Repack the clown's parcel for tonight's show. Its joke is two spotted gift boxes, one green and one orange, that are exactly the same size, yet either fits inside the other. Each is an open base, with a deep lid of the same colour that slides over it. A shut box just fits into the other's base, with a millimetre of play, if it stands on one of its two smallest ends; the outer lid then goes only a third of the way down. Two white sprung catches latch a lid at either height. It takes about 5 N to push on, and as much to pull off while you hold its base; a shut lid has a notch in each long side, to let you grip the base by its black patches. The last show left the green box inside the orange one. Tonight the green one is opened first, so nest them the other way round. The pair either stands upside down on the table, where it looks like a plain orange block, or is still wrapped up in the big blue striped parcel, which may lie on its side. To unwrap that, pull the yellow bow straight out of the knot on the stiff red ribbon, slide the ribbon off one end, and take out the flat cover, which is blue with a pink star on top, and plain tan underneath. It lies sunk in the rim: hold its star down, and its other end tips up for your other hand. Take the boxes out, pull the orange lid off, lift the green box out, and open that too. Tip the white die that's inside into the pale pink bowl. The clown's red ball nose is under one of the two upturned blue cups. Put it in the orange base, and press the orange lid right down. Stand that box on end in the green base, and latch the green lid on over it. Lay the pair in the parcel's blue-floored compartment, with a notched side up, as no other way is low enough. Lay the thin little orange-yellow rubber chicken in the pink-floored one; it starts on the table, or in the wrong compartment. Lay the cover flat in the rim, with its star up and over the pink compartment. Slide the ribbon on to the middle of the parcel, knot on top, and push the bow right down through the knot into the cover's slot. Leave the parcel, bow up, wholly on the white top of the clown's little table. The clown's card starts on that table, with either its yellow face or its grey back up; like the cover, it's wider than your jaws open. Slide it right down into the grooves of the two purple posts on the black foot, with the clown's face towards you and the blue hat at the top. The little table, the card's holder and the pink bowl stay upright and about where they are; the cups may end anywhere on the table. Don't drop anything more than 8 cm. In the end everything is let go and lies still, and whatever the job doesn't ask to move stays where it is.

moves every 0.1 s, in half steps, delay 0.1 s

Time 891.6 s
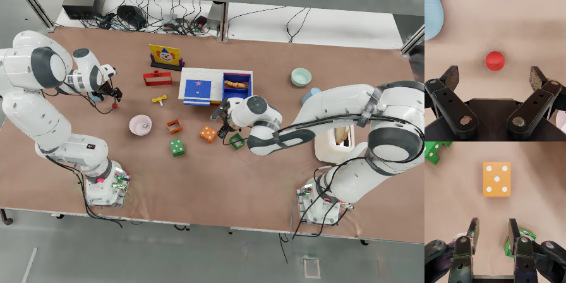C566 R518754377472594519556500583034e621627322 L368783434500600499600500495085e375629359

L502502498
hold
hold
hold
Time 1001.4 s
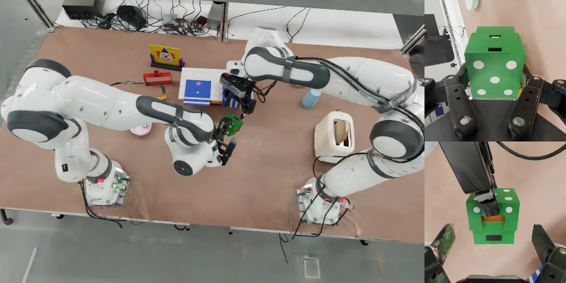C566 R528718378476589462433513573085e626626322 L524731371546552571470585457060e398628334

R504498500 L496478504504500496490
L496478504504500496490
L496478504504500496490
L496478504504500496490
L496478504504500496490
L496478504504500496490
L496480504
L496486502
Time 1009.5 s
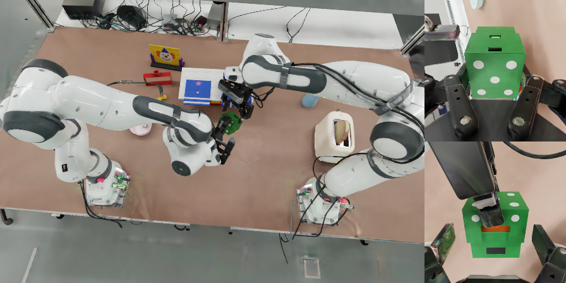C566 R526723375476589463432512573085e626626321 L523728372547550572472587459060e396627334

R502506506 L500494498
R502504506 L500494498
R502504506 L500494498
R502504504 L500494498
R502504504 L500494498
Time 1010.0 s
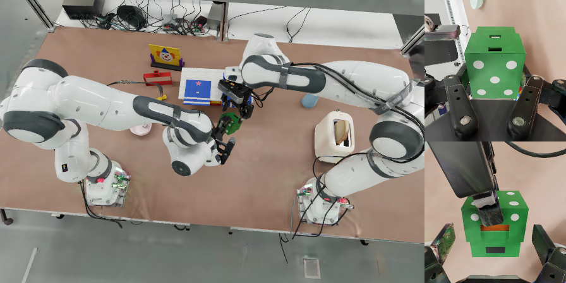C566 R526723375476590463432512573085e626626322 L523728372547550572472587459060e396627334

R502502502 L500494498
L500496498
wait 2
R502502502
hold
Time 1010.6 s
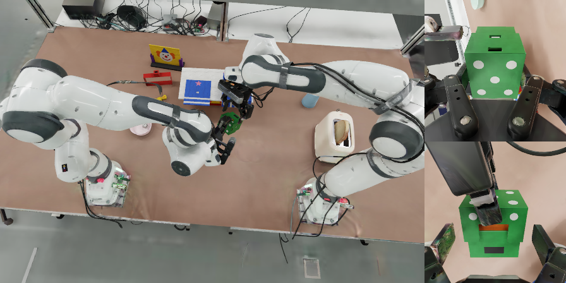C566 R526723376476590463432512572085e626626322 L524728371548550572472587459060e396627333

hold
hold
hold
R498508496
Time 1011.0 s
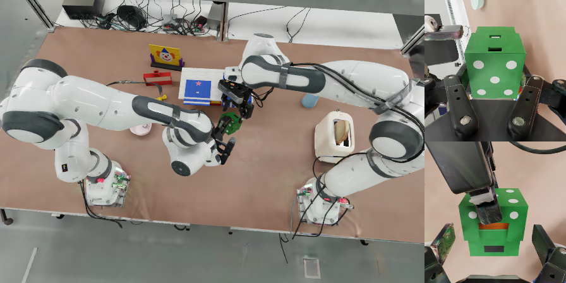C566 R527724376477590463432513572085e626627322 L524728371548550572472587459060e396627333

R498514494
R495518492
R497520490
R497520492
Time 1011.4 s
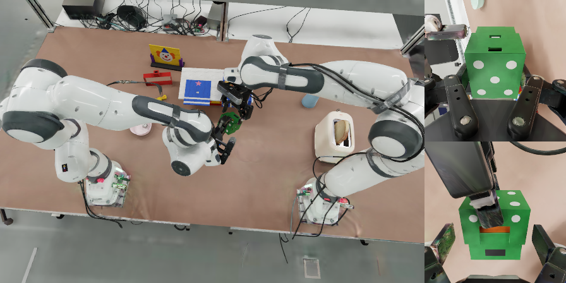C566 R526725375478590462432514572085e625627323 L523728372548550573472587459060e396627333

R497522492
R497522492
R497522492
R500518494
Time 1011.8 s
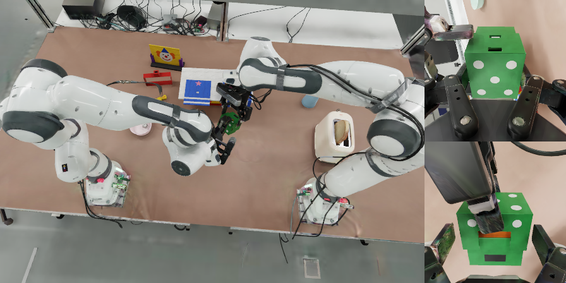C566 R526727374478590461432515572085e625627323 L524728372548550572472587459060e396627334

R500514496
R502510498
R500510498
R502508496
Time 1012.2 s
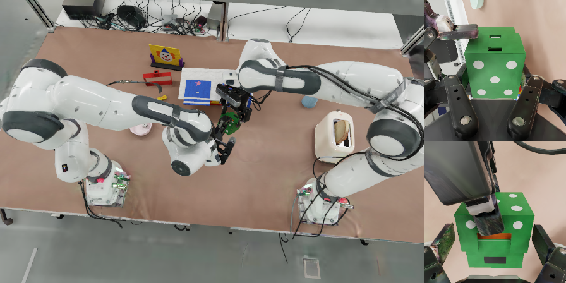C566 R525728374478590462432514572085e624627324 L523728371547550572472586458060e396627333

R502506496
R500504496
R500502496
R500502496
R500502496
R500502496
R500502496
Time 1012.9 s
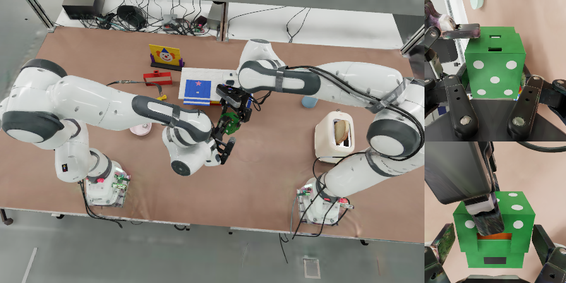C566 R526728374478590462432514572085e624627324 L523728371547550572472586458060e395627333

R502502496
R504500496
R504498496
R504496496
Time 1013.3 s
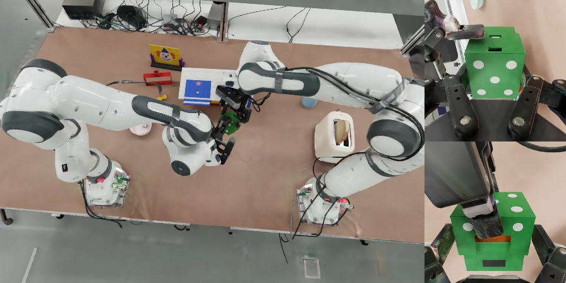C566 R525729374478590463432513572085e624627323 L523728371547550572472586458060e395627333

R504494498
R504492498
R504492498
R504492498
R502492498
R502494498
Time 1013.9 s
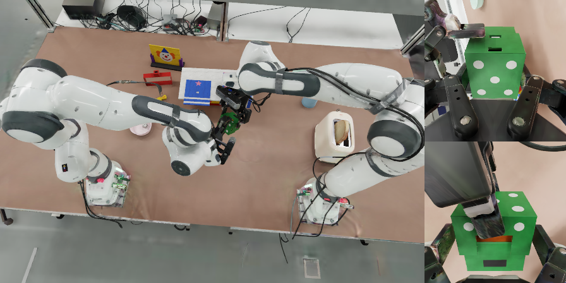C566 R525729373478590463432513573085e625627323 L523728371547550572472586458060e395627333

R502496498
hold
hold
hold
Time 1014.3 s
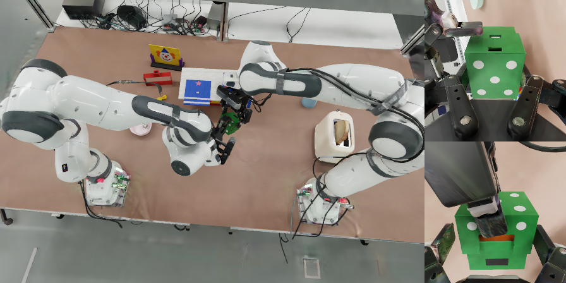C566 R526729373478590463433513573085e625627322 L523728371547550572472586458060e395627333

hold
R498500500498500500460
R498500500500500500460
R498500500500500500460
R500500498498498500460
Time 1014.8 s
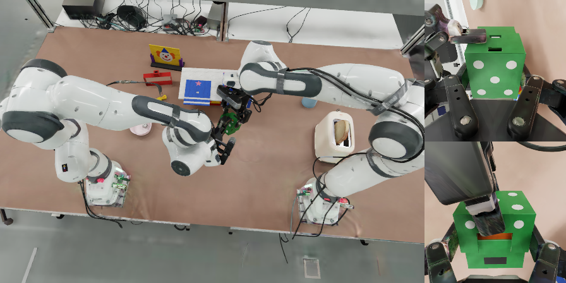C566 R526729373477590463433513573072e625627322 L523728371548550572472586458060e395627333

R500500498498498500460
R500500498498498500460
hold
hold
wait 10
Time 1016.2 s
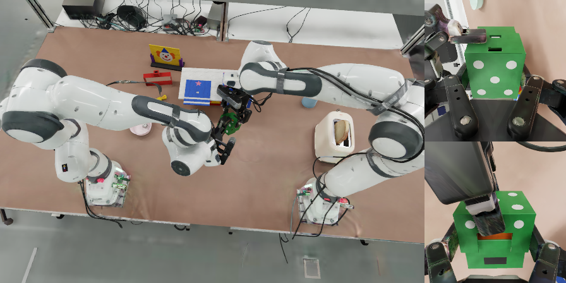C566 R526729373477590463433513573072e625627322 L523728371548550572472586458060e395627333

L500498502500500500525
L500498502500500500525
L500500502500500500525
L500500502500500500520
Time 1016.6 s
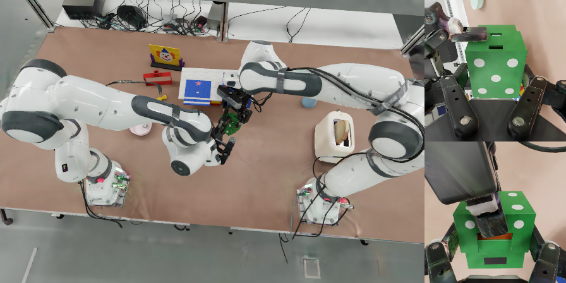C566 R526728372478590462432514572072e625627322 L523727372548550572472587458071e395627333

R493500511 L500504498500500500508
R491500511 L500506496
R491500511 L502508496
R491500511 L502508494
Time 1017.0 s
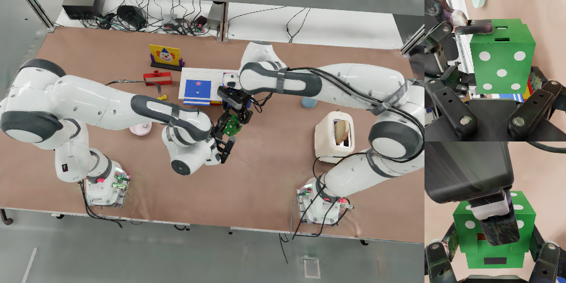C566 R527729372478589461432515571072e625627322 L523727372547550573473587458085e395627333

R491500511 L502508494
R491500511 L502508494
R493500509 L502508494
R494500506 L502508494
R496500502 L502508494
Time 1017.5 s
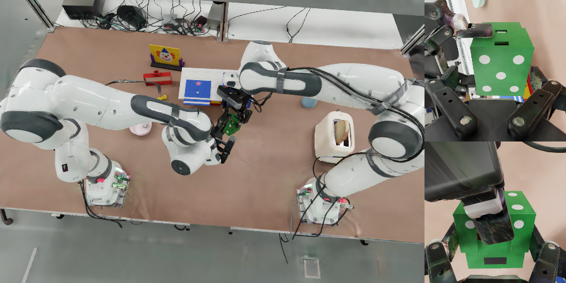C566 R526729373477590462432513572072e625627322 L523727372547550573473587458085e395627333

L502508494
R505484516504498500490 L488494473
R512466531508496499490 L476480454
R521472561516484499490 L463466439
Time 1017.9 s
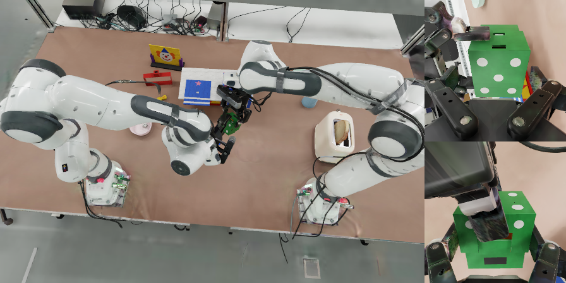C566 R525728374477590463432512572072e625627323 L523727371547550573473587458085e394627333

R530484582526472498490 L455452435
R531494570522472496490 L458454451
R530506574524468496490 L468466472
R528512582526464496490 L477480490
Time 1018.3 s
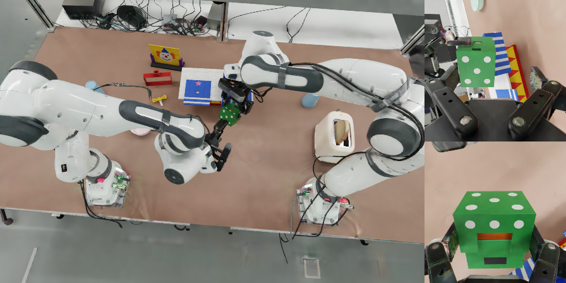C566 R527725384479593470425504566072e625627324 L519722362548550572473586457085e389626330

R523512570522470496490 L486492499
R522512579524468494490 L492498501
R525512586528464494490 L494498500
R520508575524470494490 L494496500
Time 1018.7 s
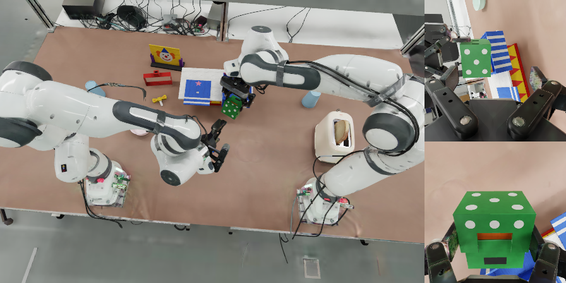C566 R530726394483596478416498555072e624628327 L517721362548550572473587458085e386626330

R522508581524468494490 L496496500
R525508586525464492490 L496496500
R522508575523468492490 L496496500
R522508581523466490490 L496496500
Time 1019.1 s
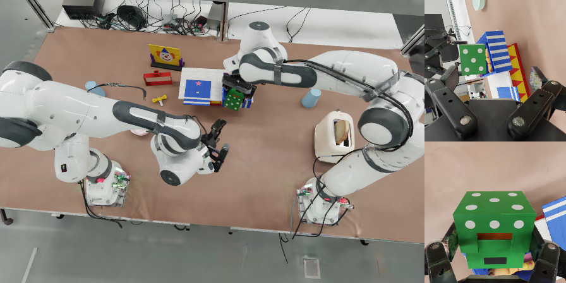C566 R532728405488598488409494541072e622629331 L517721362548550572473587458085e386626330

R523510587525462488490 L496496500
R520506575521468490490 L496496498
R520508577521468490490 L498494498
R520510573519470489490 L500494498
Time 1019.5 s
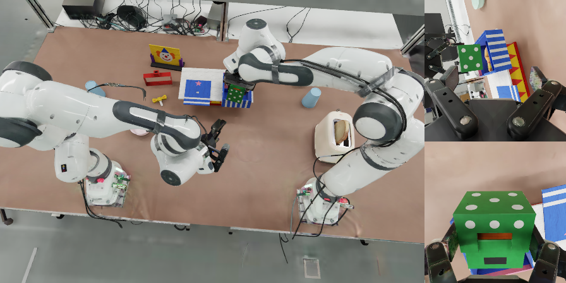C566 R535729416493600497404494526072e621630335 L517722362547550572473586458085e386626330

R521510571519470489490 L500494498
R516508557515476491490 L500496498
R513514543514482493490 L500496498
R512518531510486493490 L500496498
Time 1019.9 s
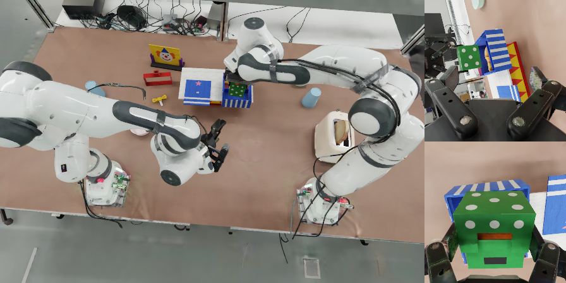C566 R536731424496600503401495514072e619632338 L517721362547550572472586458085e386626330

R512520523508490493490 L500496498
R511520519508490493490 L500496498
R511518519508492495490 L500496498
R513518517508492495490
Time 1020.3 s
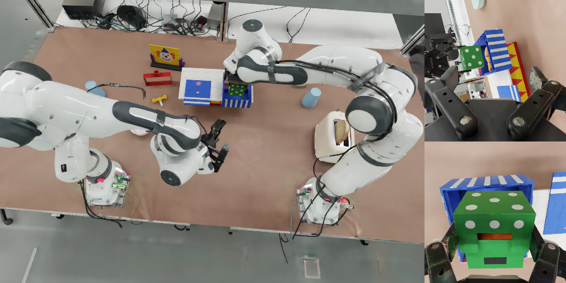C566 R536734426497600505401496510072e619632340 L517721362547550572473587458085e386625330

R513518515508492495490
R515518513508492493490
R517512511506492494490
R517508507506494496490
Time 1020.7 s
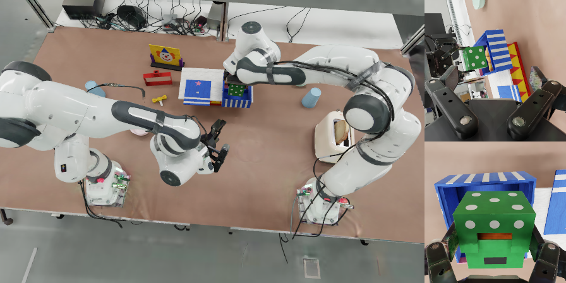C566 R536737428497600506400496509072e618633342 L517721362548550572473587458085e385625330

R515502507506494496490
R514500505506494496490
R516500505506494496490
R516500505506494496490
R516500505506494496490
R516500505506494496490
R516500505506496496490
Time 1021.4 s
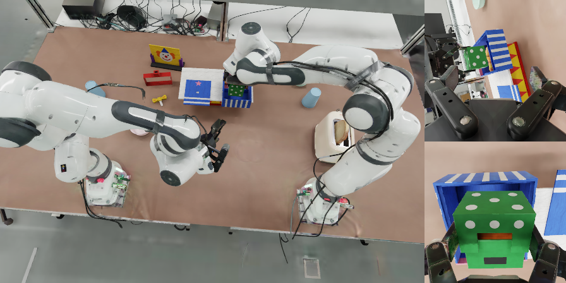C566 R536737429497600506400497508072e618633342 L517721362547550572473587458085e385625330

R514500501504496496490
R512500497
R508498497
R508498497
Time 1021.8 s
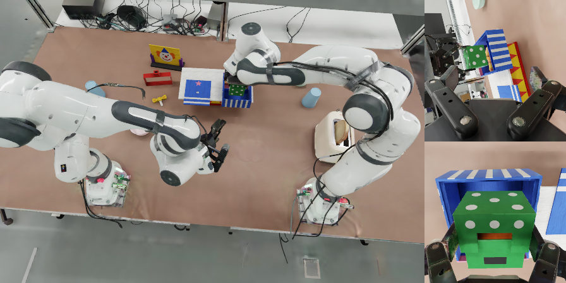C566 R537738429498600507400497507072e618633342 L517721362547550572473587458085e385625330

R508498497
R508498495
R508498495
R508498495
R506498496
R506496496
R506496496
R506496496
R506496496
R506496496
R504496496
R504494496
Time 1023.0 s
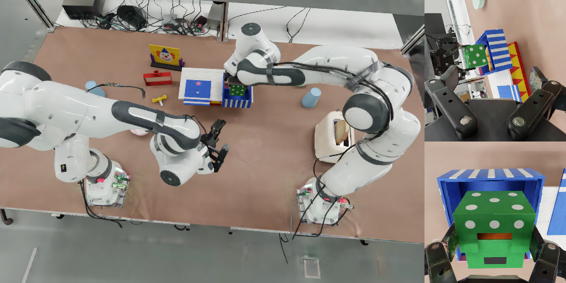C566 R538738429499600508400498506072e618633342 L517721362547550572473587458085e385625330

R502494496
R502494496
R502496496
R504496496
R504510494504500498490
R504524494508500497490
R503536492508502497490
R501542490506504500490
R501540490502506500490
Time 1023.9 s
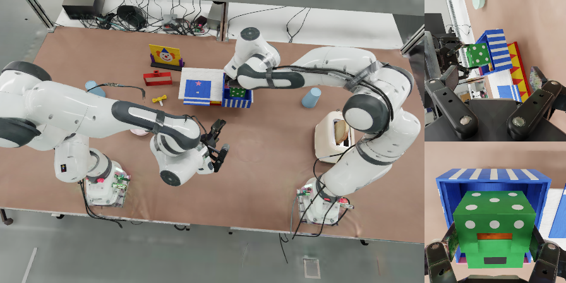C566 R538741429500599510400499504072e618633342 L517721362547550572473587458085e385625330

R499538490502506500490
R497536492502506500490
R493538492500506500490
R492540495500506500490
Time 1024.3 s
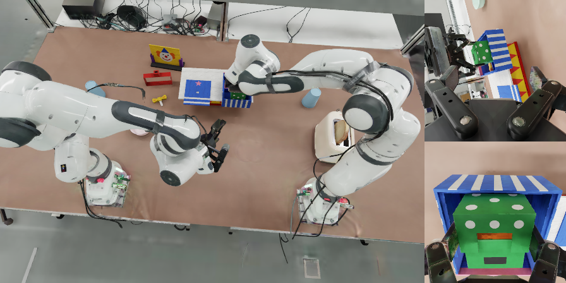C566 R539746427500599511400500503072e617633342 L517721362547550572473587458085e385625330

R490544495500508500490
R490544497500508500490
R488544499498508500490
R488538499498506500490
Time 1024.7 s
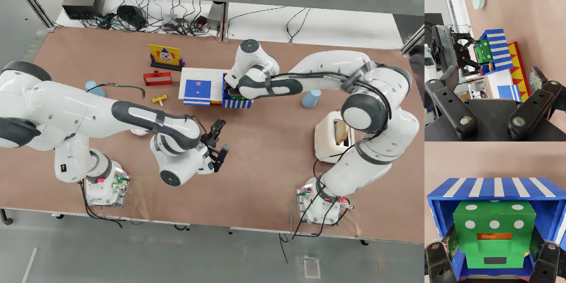C566 R540751427500599512400500503072e617634343 L517721362547550572473587458085e385625330

R488530501498506500490
R488526501500506502490
R490526501500506502490
R490528501500506500490
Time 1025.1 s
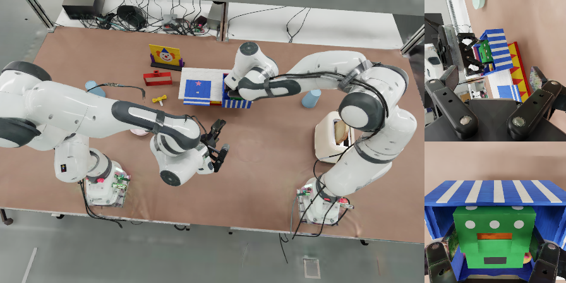C566 R539754427500599511400500503072e616635344 L517721362547550572473587458085e385625330

R492528501500508500490
R490524501500508500490
R488518501500508500490
R488514501498506500490
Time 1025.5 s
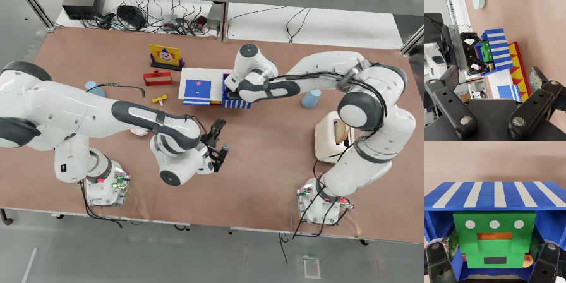C566 R540756427500599512400500503072e616635345 L517721362547550572473587458085e385625330

R488512501498506500490
R488512501498506500490
R488512501498506500490
R488512501498506500490
R488512501498506500490
R488510501498506500490
R488506503
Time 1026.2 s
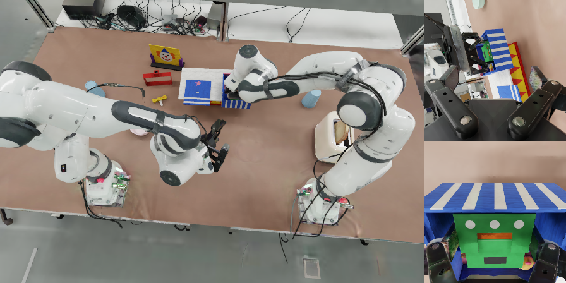C566 R539757426500599511400500504072e615636346 L517721362547550572473587458085e385625330

R490502505
R494498504
R496496504
R496498504
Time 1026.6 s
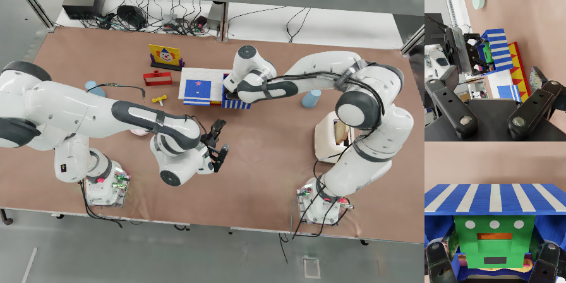C566 R539758426500599511400500506072e615636346 L517721362547550572473587458085e385625330

R498498504
R498498504
R498498504
R498498504
R498498504
R498498504
R500498504
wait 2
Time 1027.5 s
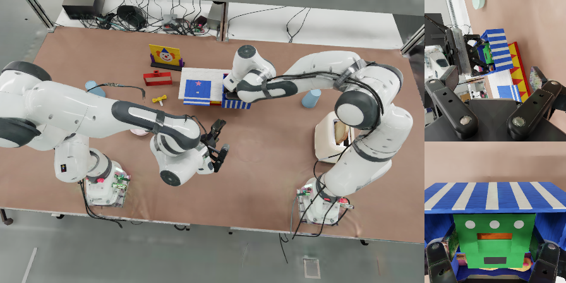C566 R538758427500599511400499506072e615636347 L517721362547550572473587458085e385625330

R504498500
R504498500
R504498506
R505498514
R504498520
R504500522
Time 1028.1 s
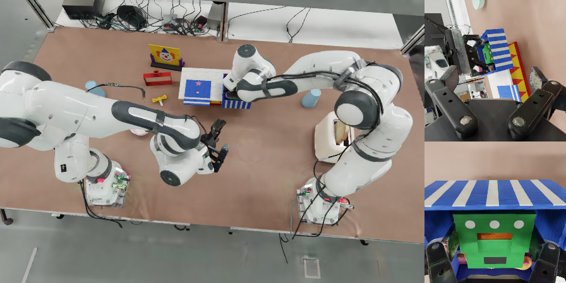C566 R538758427500599511400500506072e614637347 L517721362547550572473587458085e385625330

R502502522
R504502524
R504502524
R504500524
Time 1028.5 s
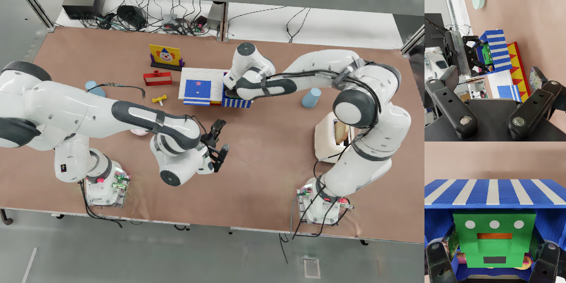C566 R538758430501599511400500507072e614637348 L517721362547550572473587458085e385625330

R503500518
R503500514
R503500510
R505500508
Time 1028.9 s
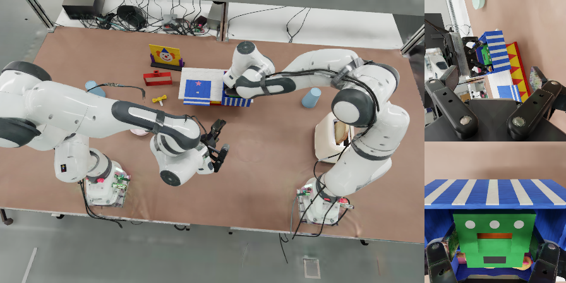C566 R538758431501599511400500508072e614638349 L517721362547550572473587458085e385625330

R505500508
R505500508
R505500508
R504500506
R502500506
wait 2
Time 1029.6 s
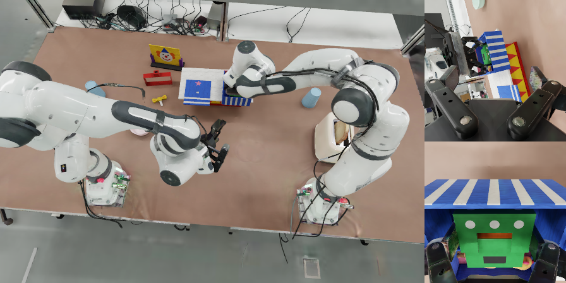C566 R539758432501599511400500507072e614638350 L517721362547550572473587458085e385625330

hold
hold
R500500500500498502514 L485518519506498498460
R500500498500498502513 L469536536512494495460
R498500498500500502513 L456552553516492493460
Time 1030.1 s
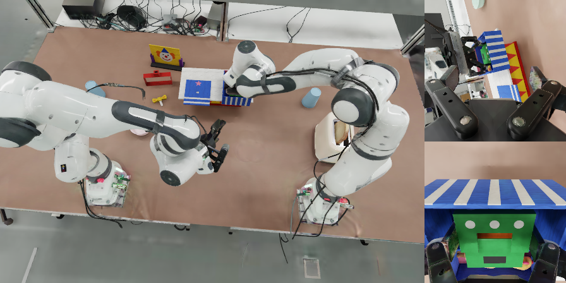C566 R539758432501599511400500506074e614638350 L516722362547550573473587459077e386625330

R498500498500500502509 L449560562519490491471
R498502494 L449562564521488488485
R497504492 L451558562521488488500
R497486490 L454556560521490488500
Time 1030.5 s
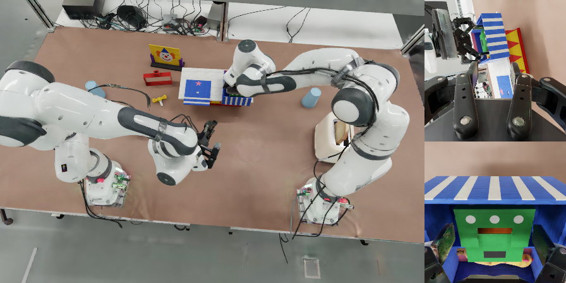C566 R539757433501599511400500506085e614638350 L508731371544543579477590464040e388626330

R497466486 L456554559521492488500
R499448484 L456554559521492488500
R504434476 L456554559521492486500
R510424469 L456556559521492486500
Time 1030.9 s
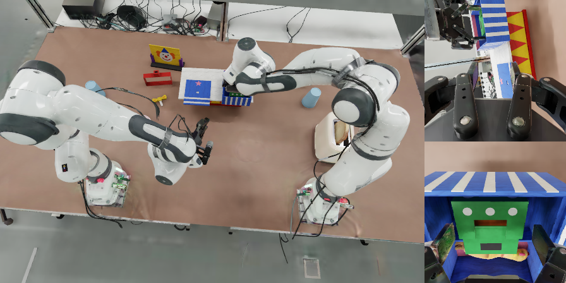C566 R538754434500599512400500506085e614638349 L500740380541533585483594471040e395627332

R513420465 L458556557521492486500
R532430447492502503500 L458558557521494488500
R551440430490502503500 L460558557521494488500
R568450417488502503500 L460560559521494486500
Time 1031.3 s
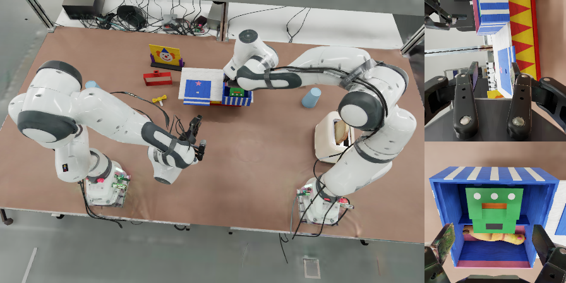C566 R539743433501599512400500505085e617635344 L491748389537523590488597480040e404630335

R559468425490502503500 L475542540517498489500
R566474419490502503500 L477542540515498489500
R570476412492502503500 L477542540517498489500
R579476406492502503500 L472544548519498487500
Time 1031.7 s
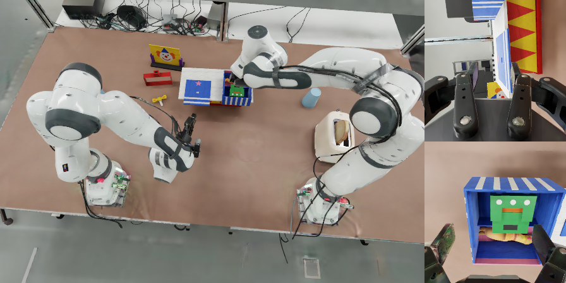C566 R547738427501600509400501505085e621631337 L485756396533515593492599487040e415635339

R568478417494502504500 L481538540515500489500
R572476414496504504500 L485540541513500491500
R576474412 L491538545513500491500
R579474410498504504500 L496534550513500489500
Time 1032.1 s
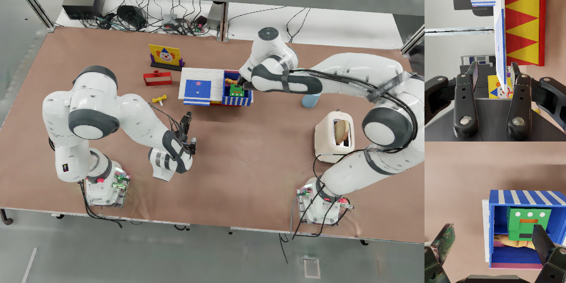C566 R555734420502600508400501505085e626627327 L478762402531507595495600494040e424641342

R570478420 L499530542511500489500
R565480425502502504500 L509522537507502491500
R557484431502502506500 L518512531505504492500
R551488436502504506500 L524502526504504494500
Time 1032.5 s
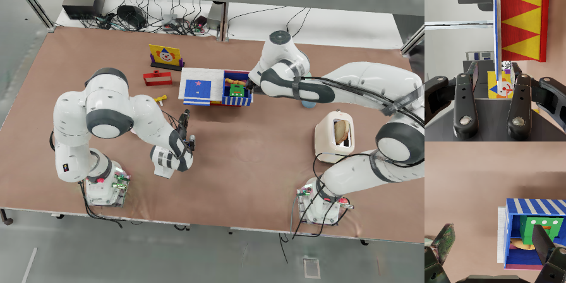C566 R563730412502600509400502505085e631625316 L476766409529503596497600498040e430647345

R546490440500504506500 L522498524504504494500
R538492447500504506500 L522496520504504494500
R532494451500502506500 L519500517504506496500
R529496456499502508500 L519502515502506496500
